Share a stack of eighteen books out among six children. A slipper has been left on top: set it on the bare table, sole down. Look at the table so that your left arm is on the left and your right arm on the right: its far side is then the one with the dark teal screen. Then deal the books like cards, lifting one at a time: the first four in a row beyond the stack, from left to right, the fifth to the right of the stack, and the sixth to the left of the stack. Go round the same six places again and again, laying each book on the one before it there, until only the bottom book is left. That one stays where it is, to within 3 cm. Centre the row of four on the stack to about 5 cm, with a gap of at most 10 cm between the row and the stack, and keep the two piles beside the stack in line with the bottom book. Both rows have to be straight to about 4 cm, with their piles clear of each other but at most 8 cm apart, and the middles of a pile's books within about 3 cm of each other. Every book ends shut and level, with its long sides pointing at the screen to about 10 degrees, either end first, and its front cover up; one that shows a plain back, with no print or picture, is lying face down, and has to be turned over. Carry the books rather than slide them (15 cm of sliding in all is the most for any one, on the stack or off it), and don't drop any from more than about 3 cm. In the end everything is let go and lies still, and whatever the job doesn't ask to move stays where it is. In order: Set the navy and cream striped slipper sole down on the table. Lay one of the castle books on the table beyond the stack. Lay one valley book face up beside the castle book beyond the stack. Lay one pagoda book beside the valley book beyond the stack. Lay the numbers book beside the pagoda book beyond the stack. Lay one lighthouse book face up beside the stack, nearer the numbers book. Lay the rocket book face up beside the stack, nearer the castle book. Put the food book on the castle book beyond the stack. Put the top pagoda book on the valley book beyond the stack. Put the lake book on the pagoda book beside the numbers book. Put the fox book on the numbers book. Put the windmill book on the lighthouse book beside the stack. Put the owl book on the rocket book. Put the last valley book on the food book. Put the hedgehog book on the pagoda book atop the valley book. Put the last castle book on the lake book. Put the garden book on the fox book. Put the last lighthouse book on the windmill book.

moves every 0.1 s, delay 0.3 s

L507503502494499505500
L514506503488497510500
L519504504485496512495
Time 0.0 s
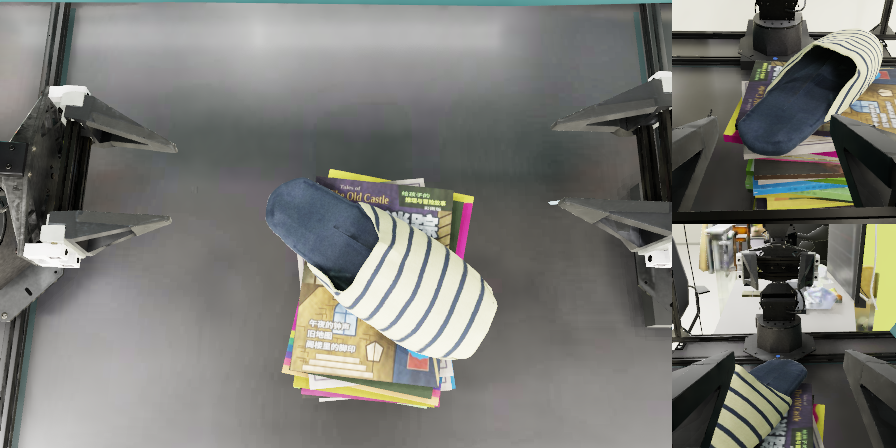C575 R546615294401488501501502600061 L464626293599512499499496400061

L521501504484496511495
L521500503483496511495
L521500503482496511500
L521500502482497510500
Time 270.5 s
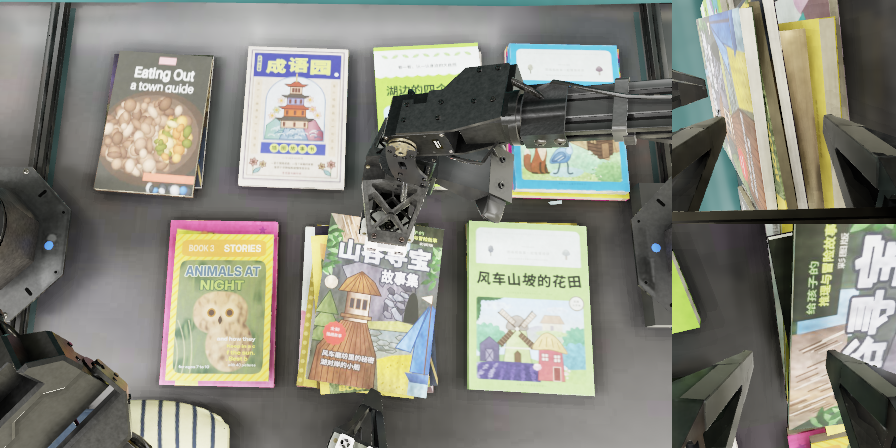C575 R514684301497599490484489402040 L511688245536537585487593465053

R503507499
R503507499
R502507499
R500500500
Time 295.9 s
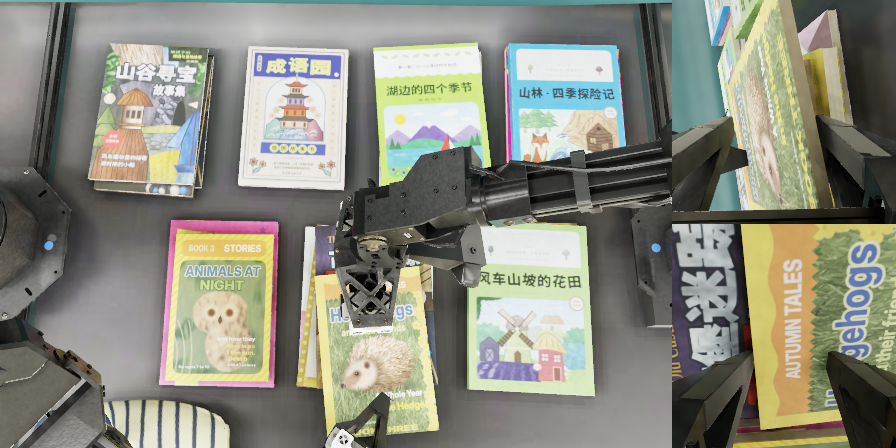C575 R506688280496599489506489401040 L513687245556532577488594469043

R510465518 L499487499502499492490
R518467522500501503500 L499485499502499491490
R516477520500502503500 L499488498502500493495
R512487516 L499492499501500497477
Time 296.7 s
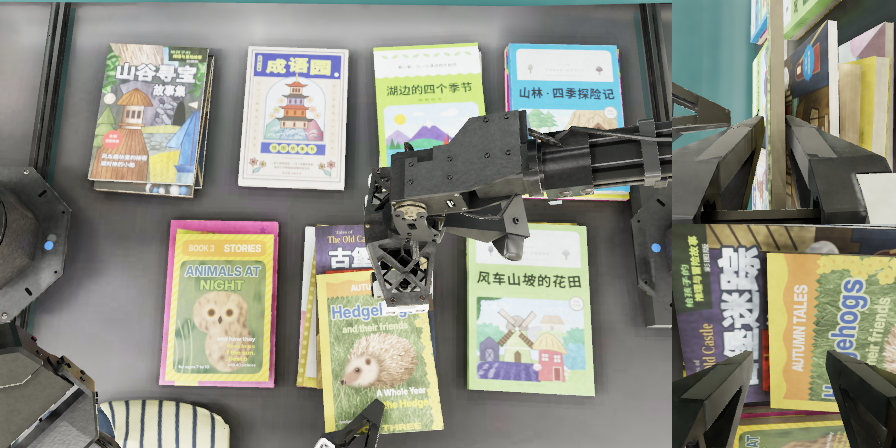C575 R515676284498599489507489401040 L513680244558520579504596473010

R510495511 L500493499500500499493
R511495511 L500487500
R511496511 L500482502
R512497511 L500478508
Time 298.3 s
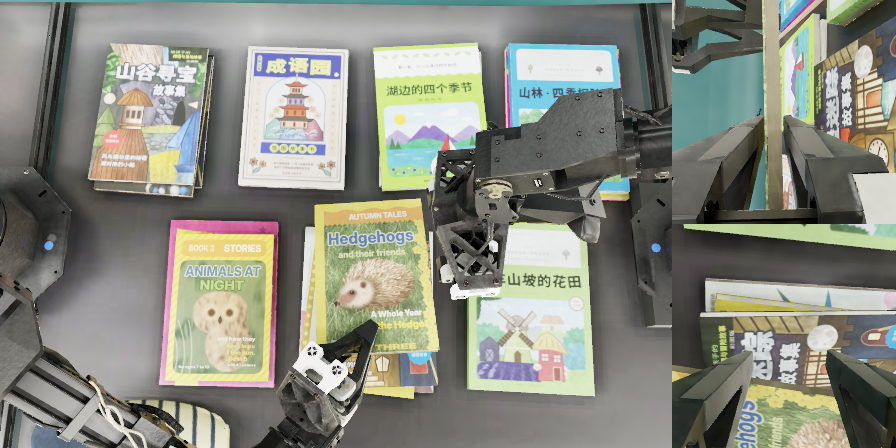C575 R532673287497599489507489401040 L511669267561523576505594467009

R507500508 L494503537500501500493
R508500508 L492504539499501500493
R507500508 L491504537
R508501508 L490506538500501501493
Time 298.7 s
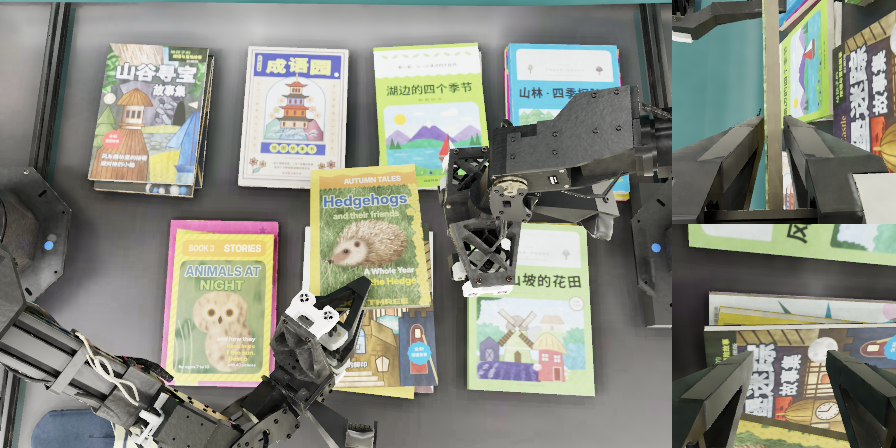C575 R535673288497599489507489401040 L509669278562525574505594465009

R509501508 L488507539
R508501508 L488508540500501501493
R508501508 L486508540
R508502507 L484509540500501502493
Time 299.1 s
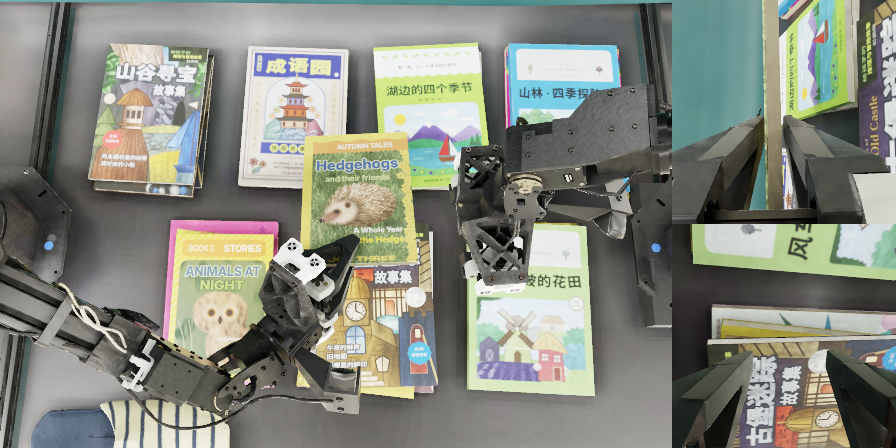C575 R538673288497599489507489401040 L506669291564526573505593463009

R508502507 L483509540
R508501508 L481509540501501502493
R508502507 L478510540501501502493
R509503508 L476511539
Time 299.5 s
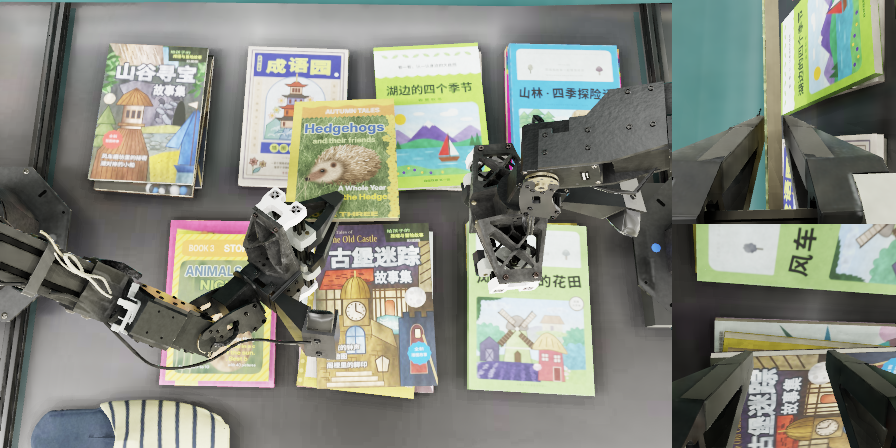C575 R541673289497599489507489401040 L501670304565527571505592461009

R506502507 L484509526501501502493
R506502507 L484510521
R506502507 L484511519
R506503506 L483512520
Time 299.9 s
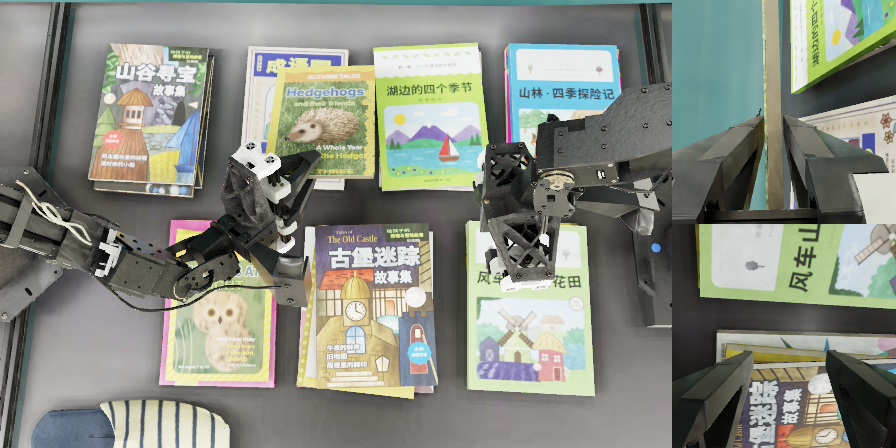C575 R544674289497599489507489401040 L494672316566527570504592461009

R505503506 L484511520501500503493
R502502506 L488510514501500503493
R503502507 L492512509
R503502507 L494515506
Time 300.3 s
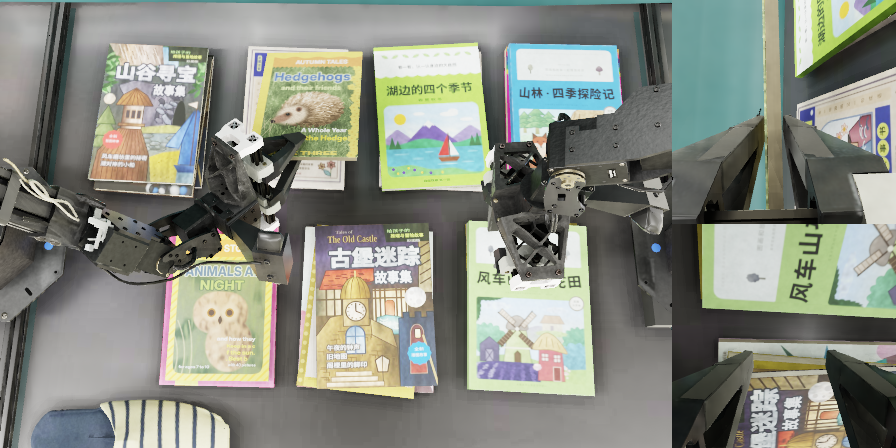C575 R547674289496599489507489401040 L489673322568527569504592461009

R504503506 L493518506501499503493
R504503506 L492519508501498503493
R503503506 L492520507501498504493
R503502506 L492521508501498504493
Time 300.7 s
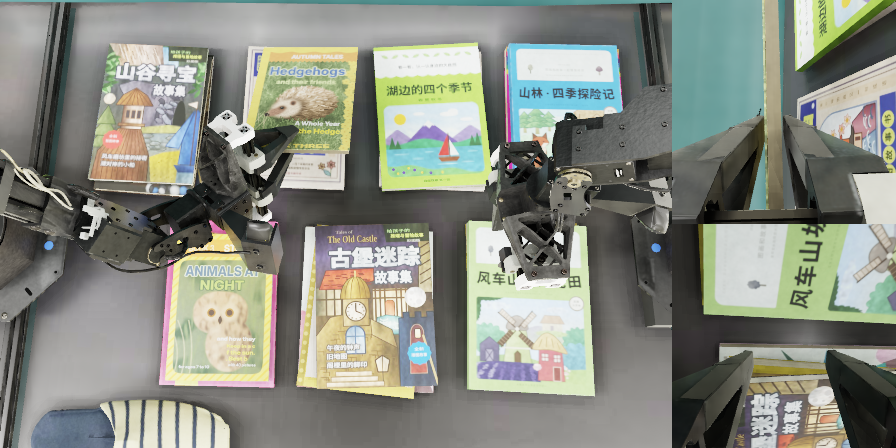C575 R548674290496599489507489401040 L488674324569526567504592460009

R503502506 L492521508501498504493
R502502506 L493517507501498504493
R501503505 L494514505502499504493
R500502506 L494513505501499504493
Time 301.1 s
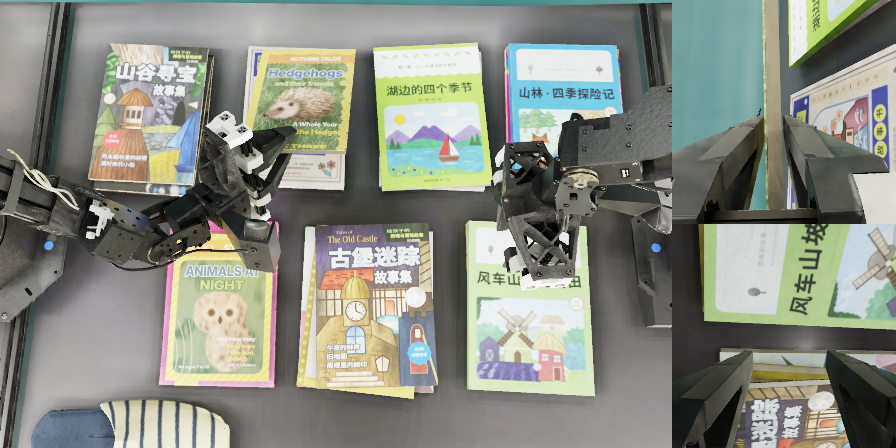C575 R549674290496599489507489401040 L487676325569526567505591459009

R500502506 L495513505501498504493
R500502506 L494513505501498504493
R500502506 L495513505501498504493
R499502504 L496509504501498503493
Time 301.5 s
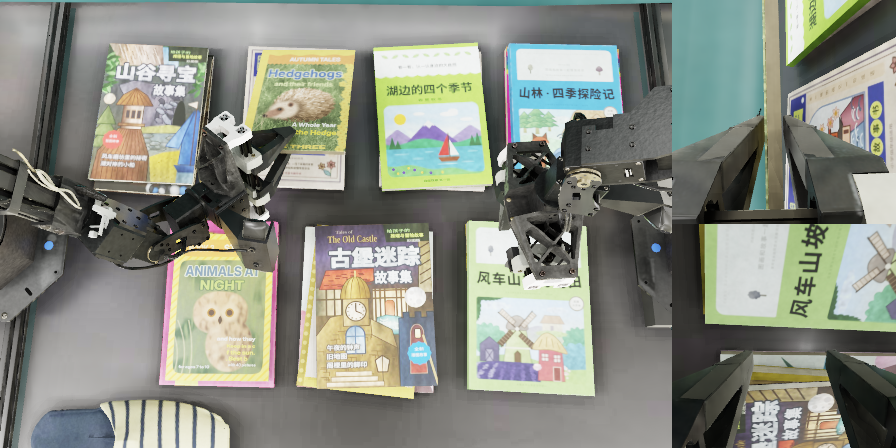C575 R550674290496599489507489401040 L487677325569526567504591460009

R499502502 L497505503
R500502501 L498503502
hold
hold
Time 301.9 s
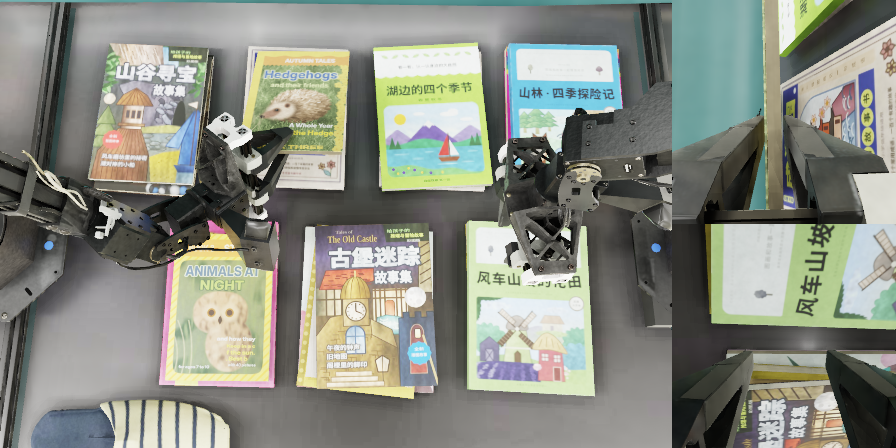C575 R550674291496599489506489401040 L486680326568528568502592460009

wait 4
R488505493497498505500 L497505504
R475511486494496511500 L494510508500498501493
R467513482493496516500 L495511506500499504514
R465512480493496517500 L497510504500500507506
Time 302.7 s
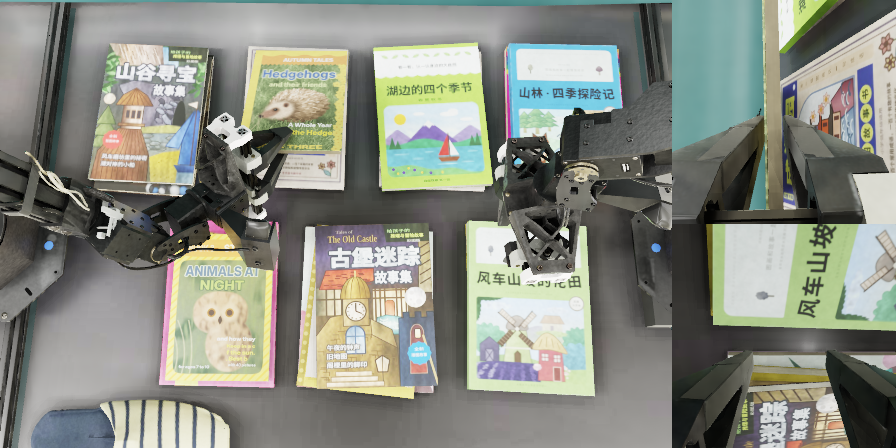C575 R549675291495599488506489401040 L485681327567528569502592461009

R465509480494497518500 L499509502500501510516
R464507481495498519500 L501507499501502510511
R465505483497499519500 L504505498501502509521
R464503486498501519500 L505503498501502508515
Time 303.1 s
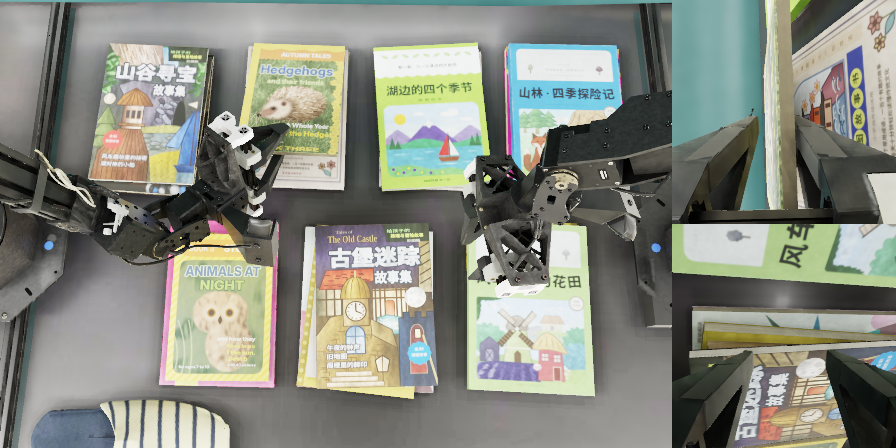C575 R538679286478595480514483402040 L484684328565531569496592462019

R466501488500502519500 L506502498500502508521
R467500490502503519500 L507501497500502508514
R468497493505504518500 L506498490500501506513
R470496494507505517500 L506494483500501503507
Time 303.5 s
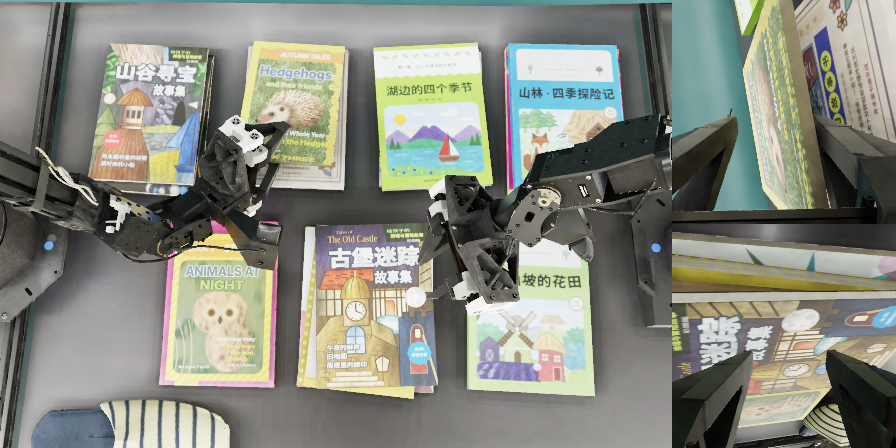C575 R526681281457587477520484403040 L483688328562539569481592465044

R472493495509505516505 L506491472
R474492495510506514505 L507489463498502498500
R476490494512506512500 L507487458498502497500
R476486493514506512500 L506485459499501497500
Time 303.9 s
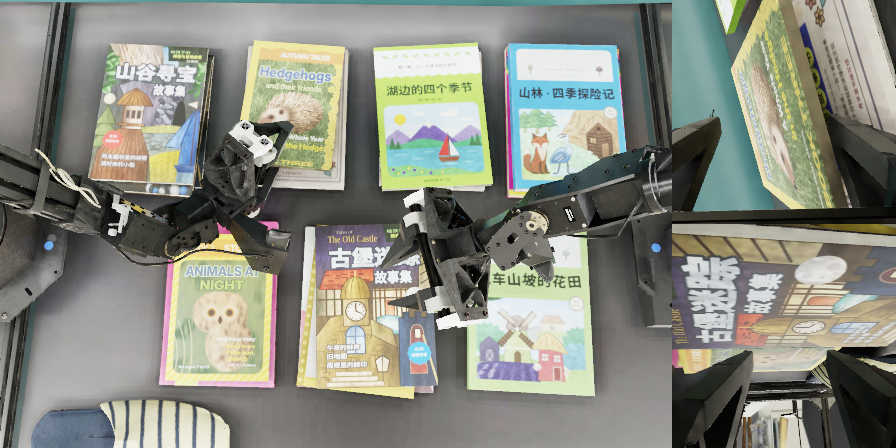C575 R515681280438577485518496402041 L483689327557544569472590466059

R477484489516507509500 L504477470498500498500
R480483486516508507500 L502468480497498499500
R484484480515509504500 L505471489493495501500
R486485476515507501505 L508479490490493503500
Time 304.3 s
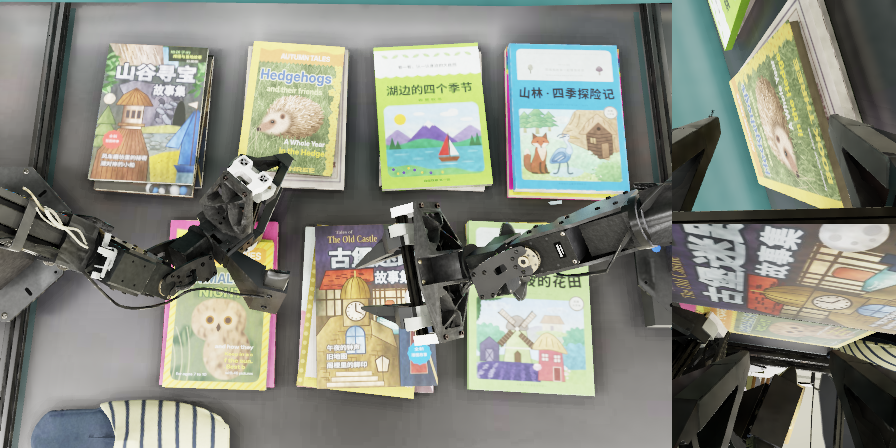C575 R507679279427569501513515402044 L483687314558544569471590467060

R489487471516506498506 L514489490485490504496
R492489469516506496500 L518495489483489505500
R495491466514505494500 L521497490481488505495
R497492465514504493500 L523497489479489504500
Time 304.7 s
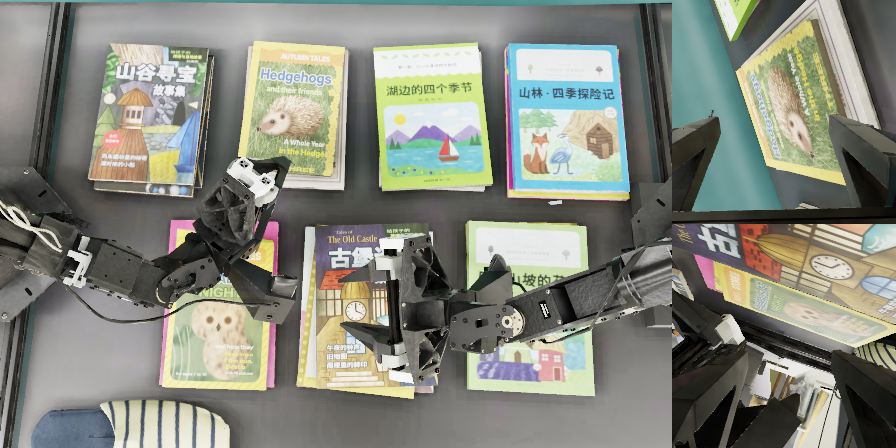C575 R502676272427565522504536407048 L483680311550552570468586459059

R499493466513504493500 L524499489479490504500
R500495467513504492500 L525499488479490503500
R502496469513504492500 L526498489479490503494
R503497471513505492500 L526498490478490503494
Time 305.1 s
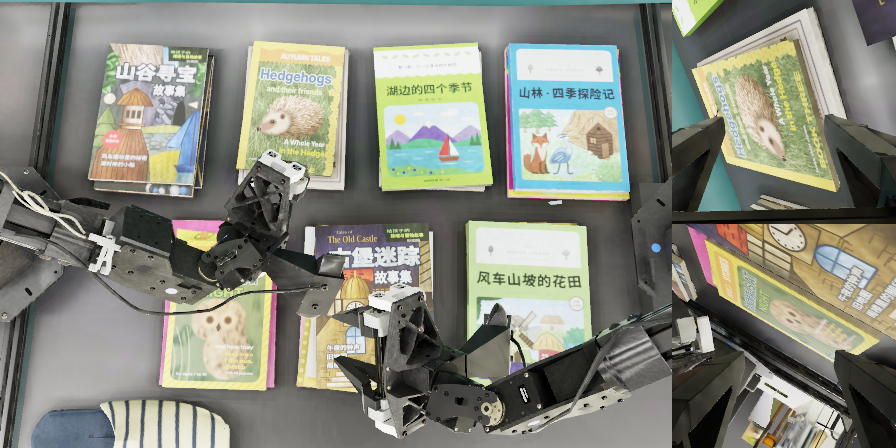C575 R501676262435566539504554416050 L488680309534570563468572438055

R504499474513505493506 L526498491478490502495
R505499475513505493506 L525498492479489501500
R506499478514506493500 L525497493480489501500
R508499479514506493500 L525496493480490502500
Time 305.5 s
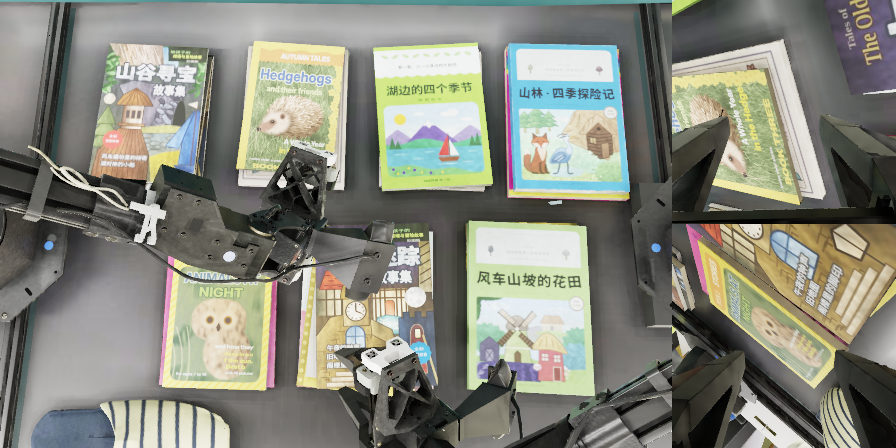C575 R502679253446565554507567426051 L495681307520586548473551419049

R509500481514506493500 L525497493479490502494
R509499482513507493500 L524497494480490501494
R510501486513507494500 L525497493480490501494
R510501489512507496500 L525496492480490501500
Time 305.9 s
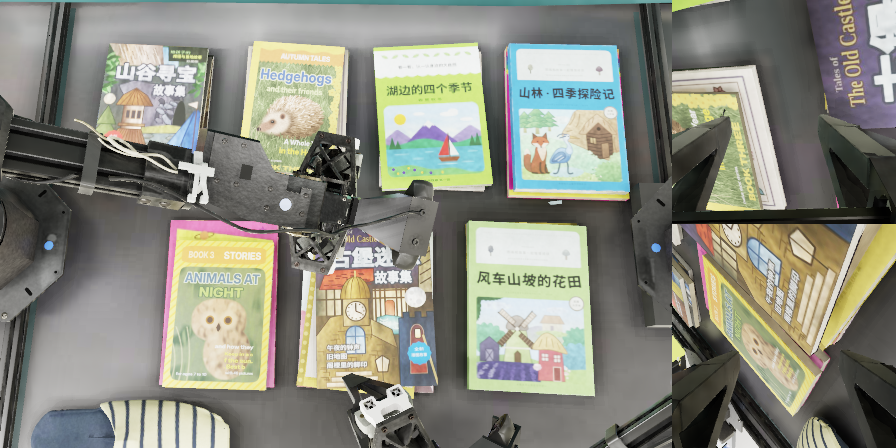C575 R504682247458559569510578438055 L500683305508596528483529406046

R508503494510505497505 L526496491481491500500
R504502498507504498505 L525497491483493499500
R501499499504502499500 L521496493487496498500
R499497500 L517497495492498497500
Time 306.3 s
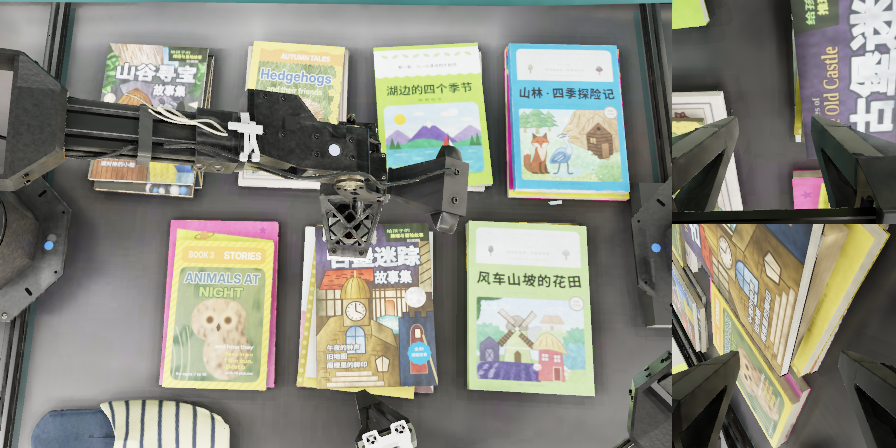C575 R508687244470550581512586451056 L505685303499600504495504400040

R498496501501500501500 L514498496496499496500
R497496502 L512499496498500496500
R497496503 L512498497498500495500
R496496505 L513498497498500495500
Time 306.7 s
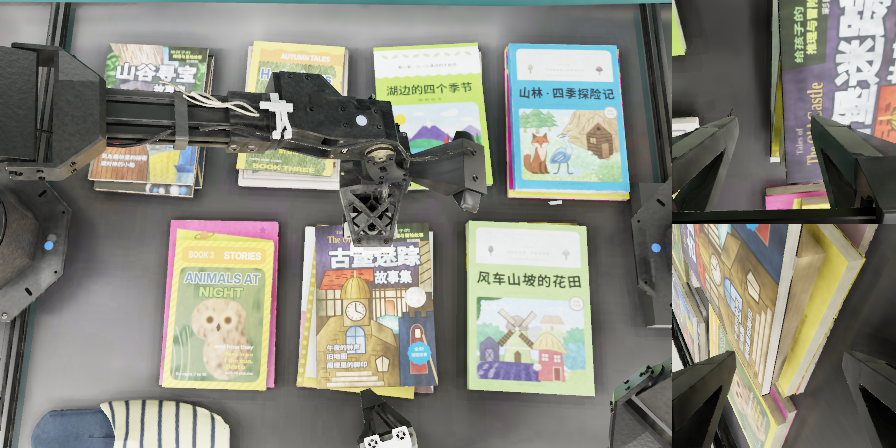C575 R510691244474547585513589455060 L509687302496599490502490401040

R497497506501501501500 L513498498498500495500
R497496504 L512497499499500495500
R497493502 L511494499499500495500
R497491501 L510492499500501495500
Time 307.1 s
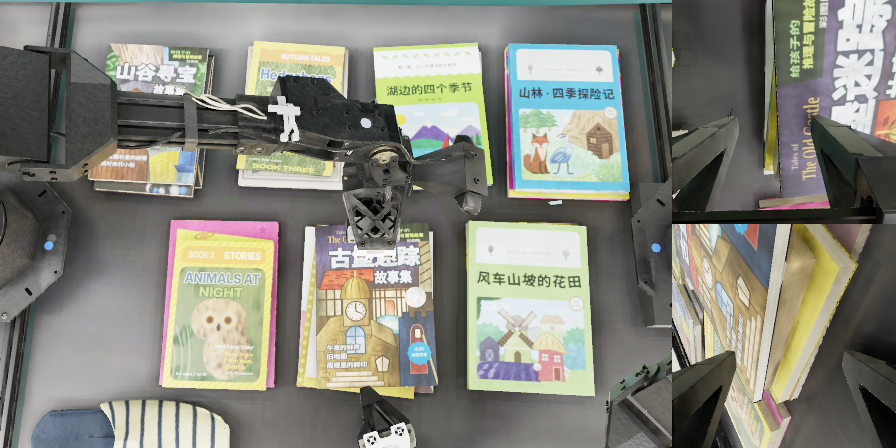C575 R509693245475546585514589456060 L510690301496599487503488401040

R498491500 L510492499500501495500
R497491501 L510492500500501495500
R497491500 L510492499500501496500
R498492500 L508492499500501496500
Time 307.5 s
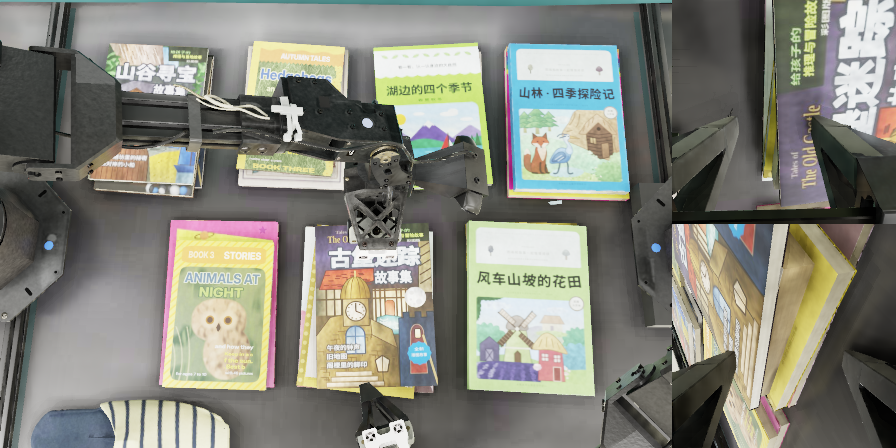C575 R509694246475546585514589456060 L510691301496599486504487401040

R498492498 L505494500
R498493499 L502497500
R498494498 L501496500
R498494498 L501497499
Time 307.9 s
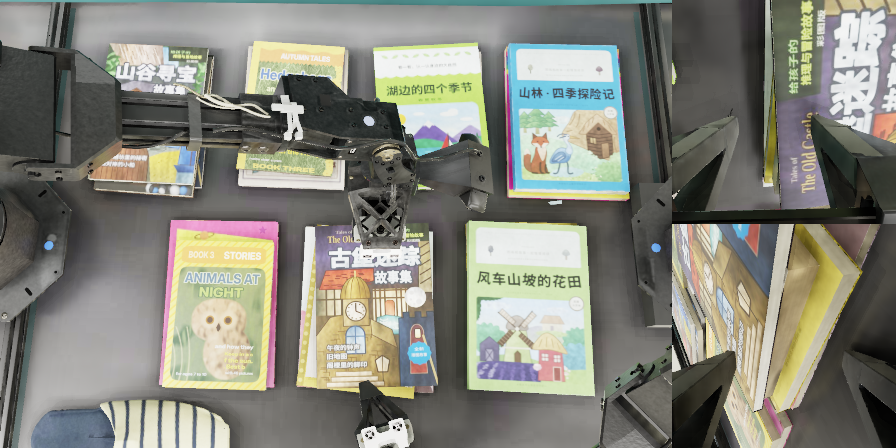C575 R509693247476545586513589457060 L512690301499599486503486401040

R499495498 L501497499
R500497499 L501496500
L501497499
L500497499
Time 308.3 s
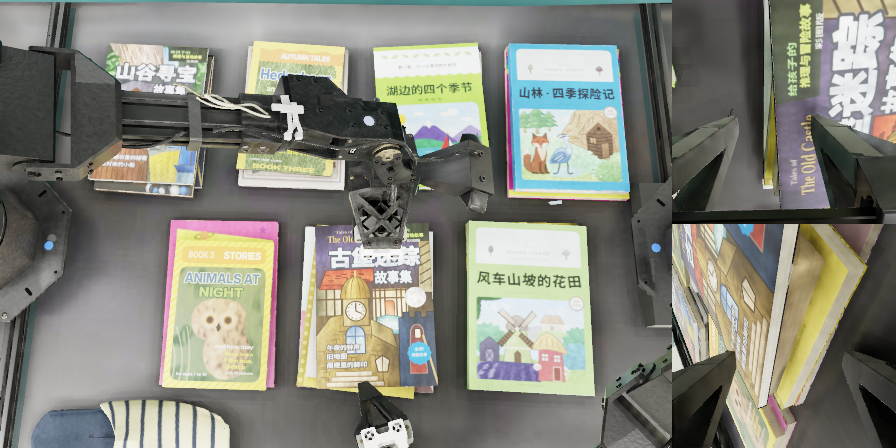C575 R509692246475545586513589457060 L512690301499599486502486401040

L501497500
L501498500
L501498499
hold
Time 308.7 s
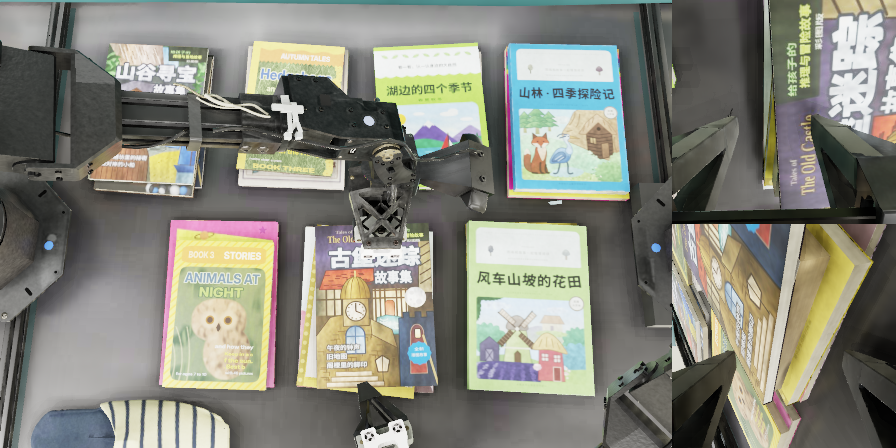C575 R509692246475545585512589456060 L513690301500599486502486401040

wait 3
L500503500
L500506500
L500507501
L499508500
L498509499
L498510500
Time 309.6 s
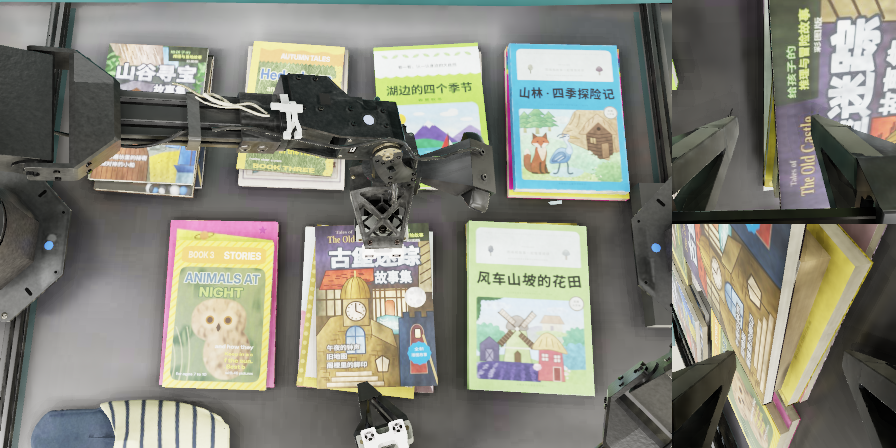C575 R509692246475545585512589456060 L513689301501599486502486401040

L496513500
L496514500
L495515500500500503500
L494517500500500504500
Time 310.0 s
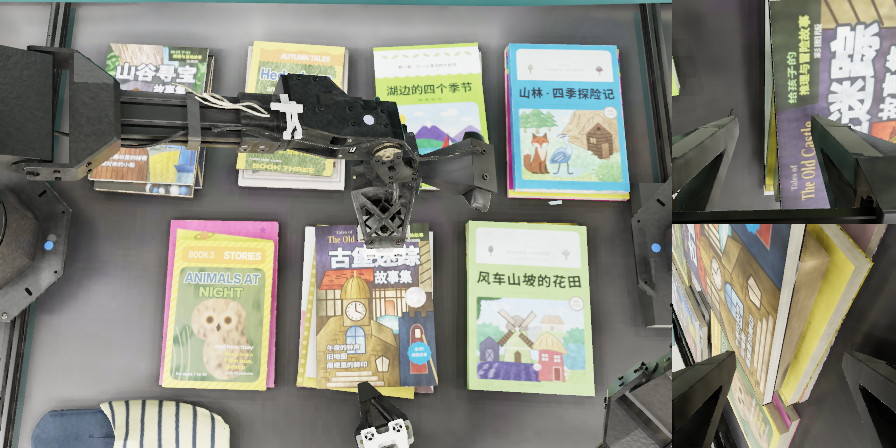C575 R509692246475545585512589456060 L514689301502599487502486401040

L494518499500500504500
L494520499500500504500
L494519499500500503500
L494520499500500504500
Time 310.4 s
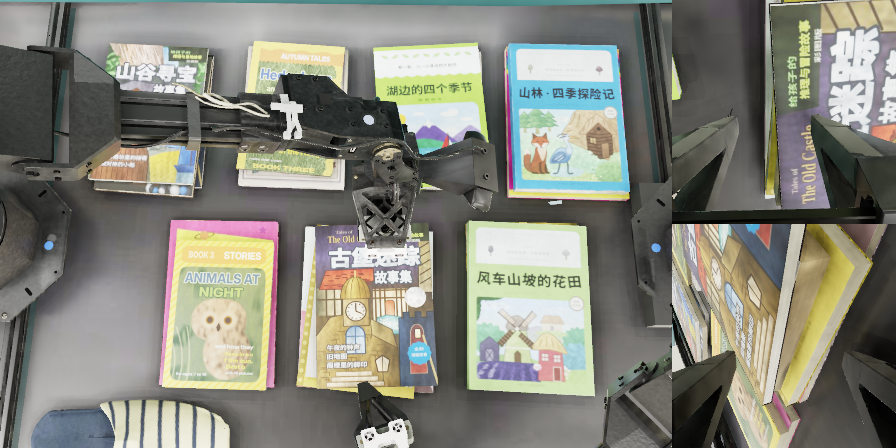C575 R509692246475545585512589456060 L514690301503599487502487401040

L493520499500500504500
L493521499500500504500
L493521500500500504500
L500500500500500500500
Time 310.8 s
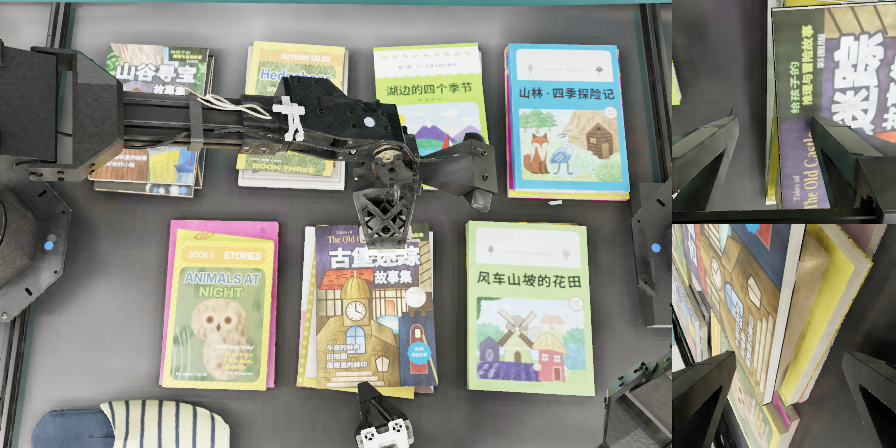C575 R509692246475545585512589456060 L515691301503599487502487401040

L500500500
L499502499
L499502499
L499502493
L500501487
L500501481
L500501478
L499502474
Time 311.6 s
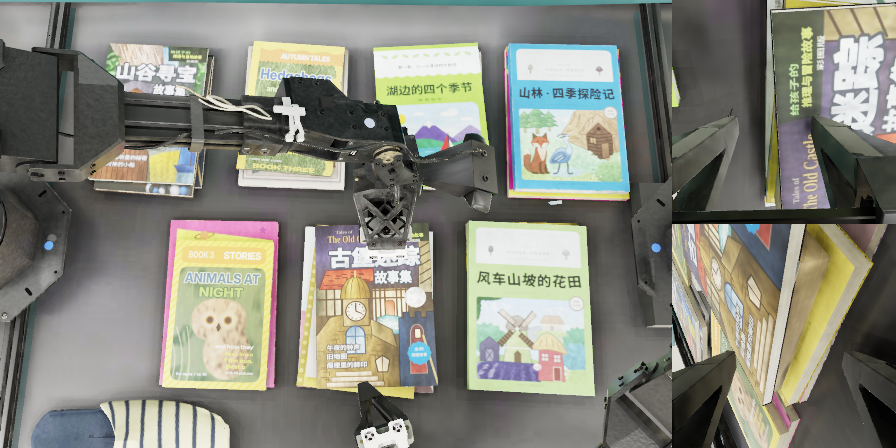C575 R509692246475545585512589456060 L515691300504599487502487401040

L499501475
L499501476
L498502481
L497502483
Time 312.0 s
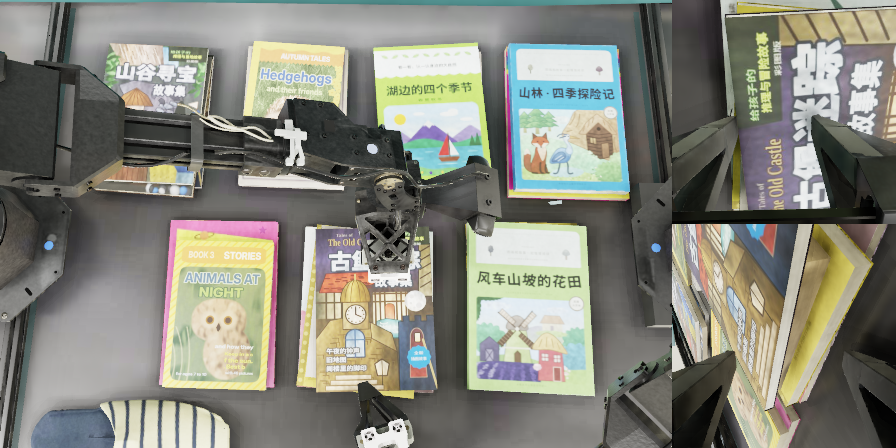C575 R509692246475545585512589456060 L516691294504599487502487401040

L498502485
L497503485
L497503484
L497503485
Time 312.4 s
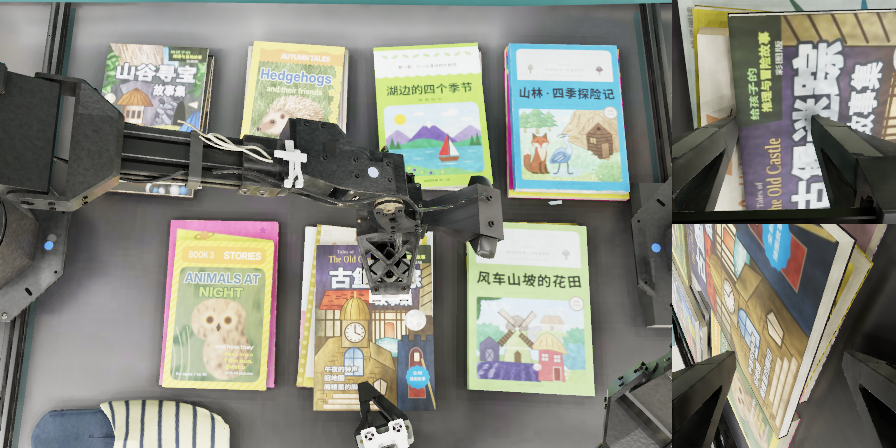C575 R509692246475545585512589456060 L516691288504599487502487401040

L498503486
L498503486
L498503488
L498503490
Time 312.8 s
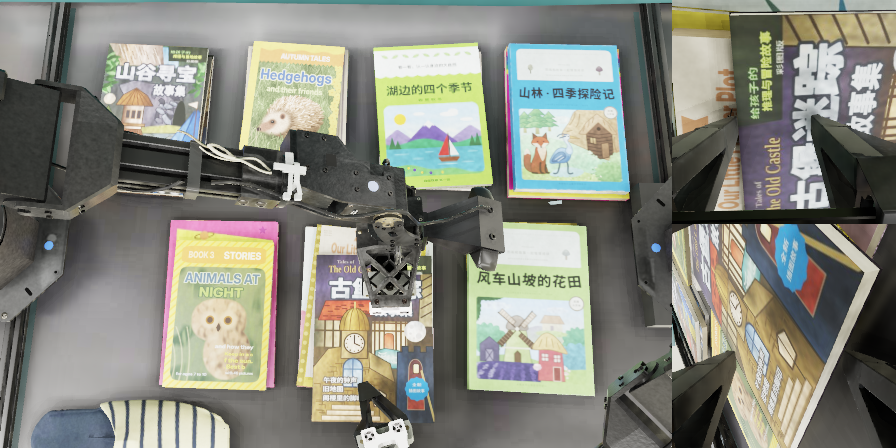C575 R509692246475545585512589456060 L516691285504599487502487401040

L498503494
L498503495
L498504495
L498503494
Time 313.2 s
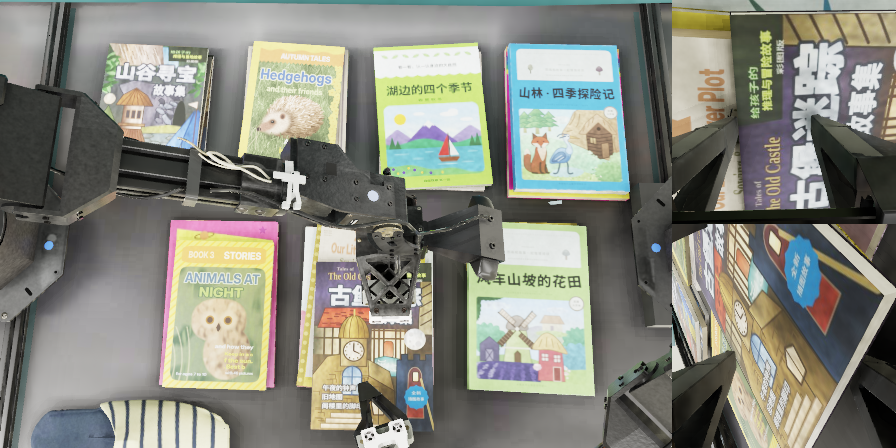C575 R509692246475545585512589456060 L516691283504599487502487401040

L498503495
L498503498
L498503498
L498503499
L499503500
L498503500
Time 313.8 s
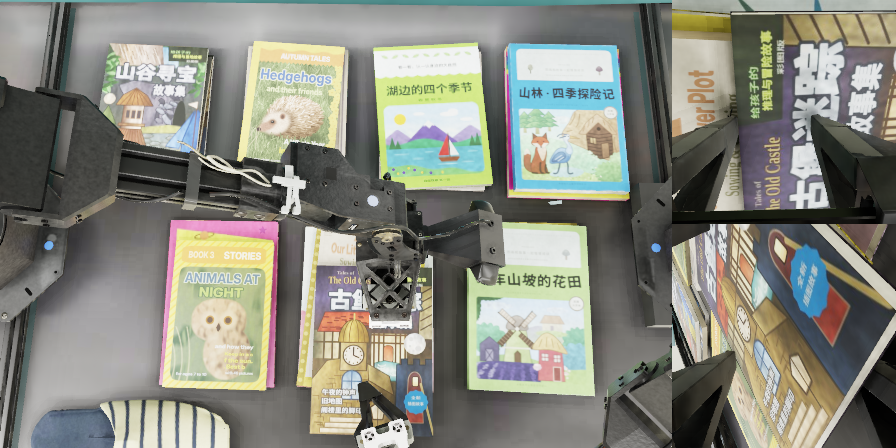C575 R509692246475545585512589456060 L516691282504599487502487401040

L498503500
L499502500
hold
L499502501
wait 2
L499502501
hold
R501493499502500502491
R501486499504500504491
R502480499505501505485
R502476496505501506489
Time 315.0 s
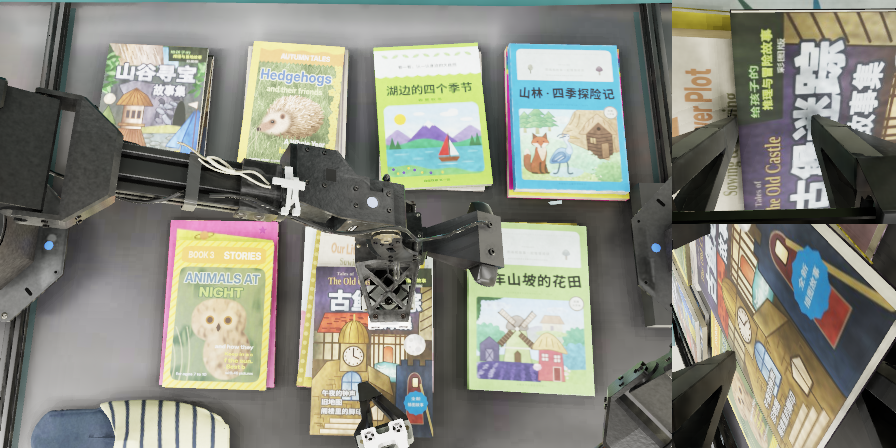C575 R509691247475545586512589457058 L515691281504599487502487401040

R501475496505500507484 L498487506
R500473497504501507489 L496475514
R500478498503501506494 L497471516
R500477497503501506489 L493467524
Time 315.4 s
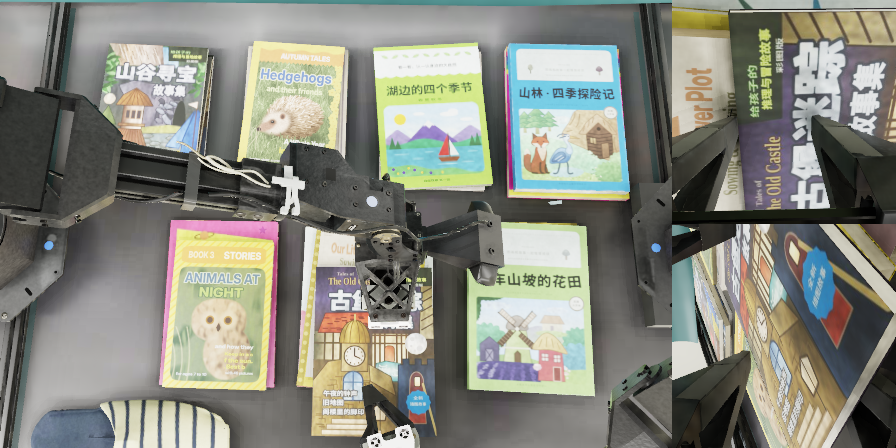C575 R509687247474538589509592463040 L515690282504599487502487401040

R500475496503500506489 L489465530500499496500
R500480495502500506494 L491472526500499496500
R500486495500499504477 L485481526
R499490494499499503477 L477487527
